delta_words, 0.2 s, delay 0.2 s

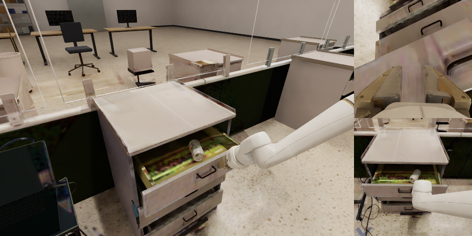R 218 634 655, -30 82 49, -95 -23 -21, 32. Camera 1244, 0 50 86, 100 0 0

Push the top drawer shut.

R left 30 down 1 away 48 tipaway 0 close 1
